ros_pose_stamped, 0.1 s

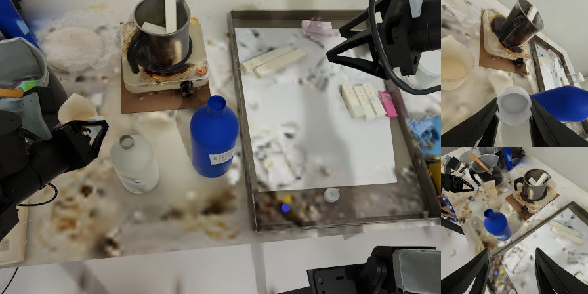R 300 -237 365, 41 65 -64, 79 -60 -10, 53. L 314 139 176, 71 -51 -48, -15 -78 61, 37. Camera 6 -3 702, 42 -12 -90, -15 -99 6
right_pose: {position: {x: 0.2996, y: -0.2369, z: 0.3646}, orientation: {x: -0.820, y: -0.385, z: -0.357, w: 0.227}}
right_gripper: {position: 0.0533}
left_pose: {position: {x: 0.3144, y: 0.1394, z: 0.1760}, orientation: {x: 0.859, y: 0.059, z: 0.391, w: 0.326}}
left_gripper: {position: 0.0367}

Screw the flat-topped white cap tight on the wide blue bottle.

right_pose: {position: {x: 0.3032, y: -0.2010, z: 0.3654}, orientation: {x: -0.734, y: -0.474, z: -0.392, w: 0.289}}
right_gripper: {position: 0.0534}
left_pose: {position: {x: 0.3170, y: 0.1068, z: 0.2309}, orientation: {x: 0.783, y: 0.073, z: 0.429, w: 0.445}}
left_gripper: {position: 0.0303}
